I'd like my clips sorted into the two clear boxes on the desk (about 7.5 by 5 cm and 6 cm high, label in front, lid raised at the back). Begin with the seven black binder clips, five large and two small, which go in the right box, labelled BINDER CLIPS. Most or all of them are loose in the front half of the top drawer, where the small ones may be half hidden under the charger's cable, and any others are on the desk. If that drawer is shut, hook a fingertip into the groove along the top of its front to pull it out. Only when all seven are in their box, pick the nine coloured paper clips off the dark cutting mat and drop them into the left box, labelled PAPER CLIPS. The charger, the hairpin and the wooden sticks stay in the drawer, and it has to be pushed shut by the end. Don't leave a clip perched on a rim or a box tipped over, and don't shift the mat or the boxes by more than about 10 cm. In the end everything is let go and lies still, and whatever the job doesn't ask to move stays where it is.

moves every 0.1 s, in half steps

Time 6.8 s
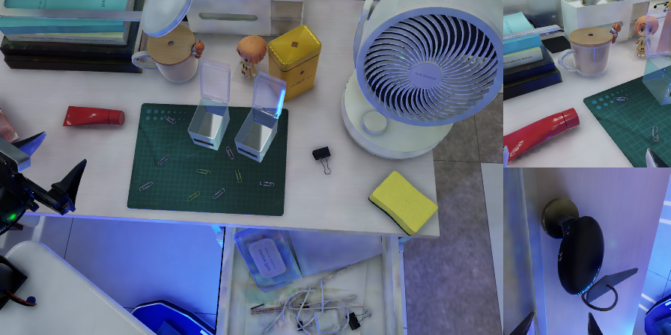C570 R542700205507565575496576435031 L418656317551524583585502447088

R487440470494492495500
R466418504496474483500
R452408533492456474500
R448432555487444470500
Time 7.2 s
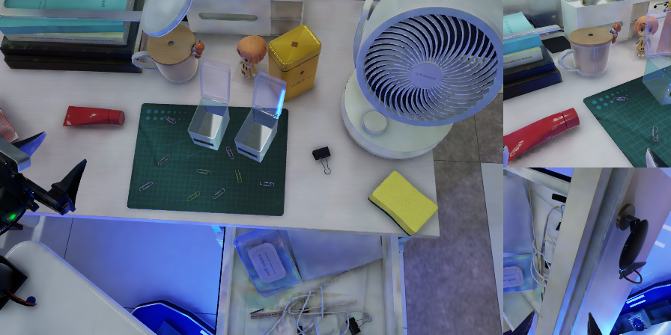C570 R540688204505574567524565428031 L418656317551524583585502447088

R445460564486442473500
R446476566485442474500
R450480566485444474500
R452484562482444474505
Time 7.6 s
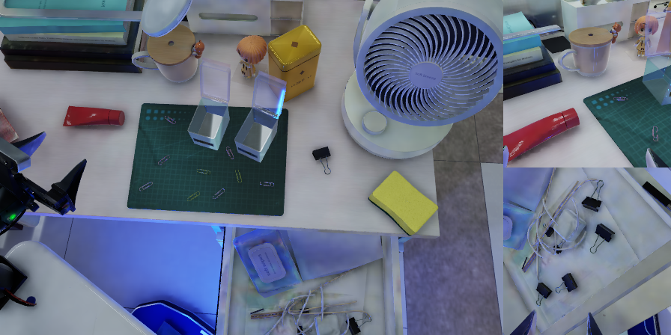C570 R530684215496583555566544439032 L418656317551524583585502447088

R456486559481444472505
R460484562480444470505
R460484562479442469500
R459486557479444469500
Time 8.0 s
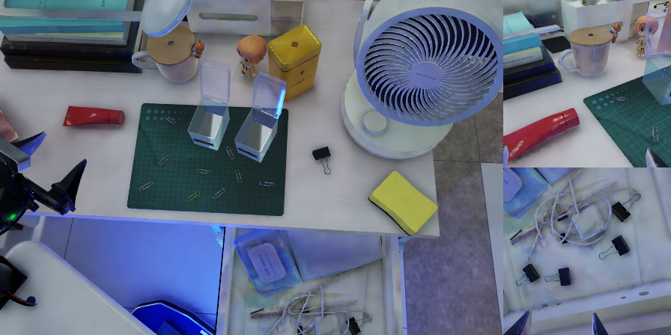C570 R523681227498592539593517467037 L418656317551524583585502447088

R460486554480446470500
R467490540485458479500
R474494525489470488500
R481498508493484497500
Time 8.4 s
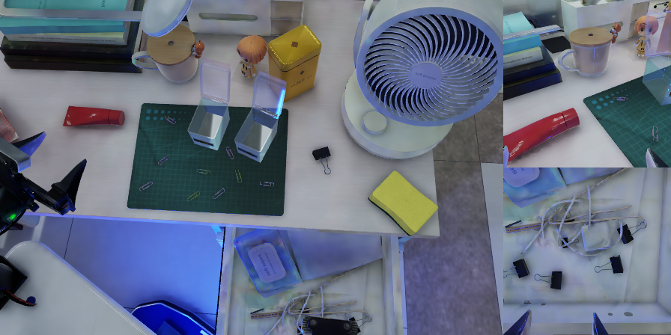C570 R519680234504595531599500488037 L418656317551524583585502447088

R487498502497492502500
R488500496496496505500
R486500497497496507500
R486500497500496507500
